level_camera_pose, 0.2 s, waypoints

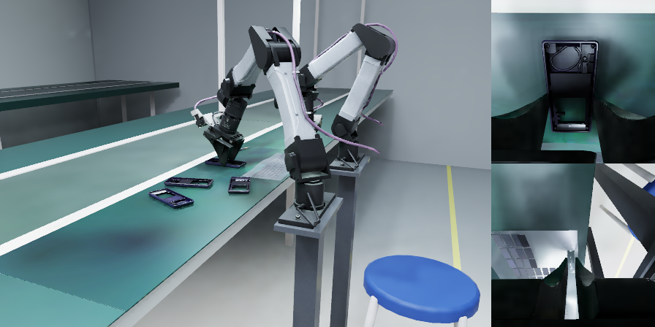R 194 329 1369, 8 99 12, 92 -3 -39, 9. L -60 330 1288, -37 92 16, 40 1 91, 54. Camera 348, 0 26 97, 100 0 0
R549582592508599512592497461009 L485582572463592516540501591054

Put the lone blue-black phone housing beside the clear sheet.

R549581593507599515592499460022 L484582572463591516540500592014
